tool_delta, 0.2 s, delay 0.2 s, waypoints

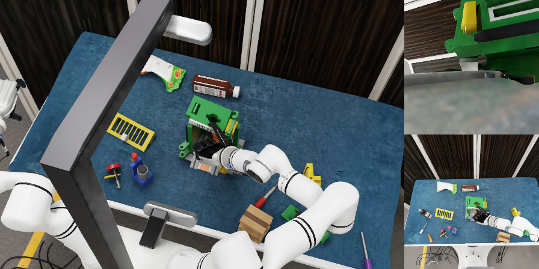R 21 1299 773, -15 -14 98, -22 97 10, 18, tips -14 82 137, -25 117 137, -27 81 80, -45 84 77, -63 89 72. L -506 1231 811, 24 89 39, 9 -42 90, 78, tips 12 57 144, 24 149 142, 30 85 81, 49 88 78, 67 93 74. Camera 1502, 0 87 50, 100 0 0

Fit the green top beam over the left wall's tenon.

R500503500496500495482t500499501i500501500 L499501500500501500506t500501500i500499500r500500500
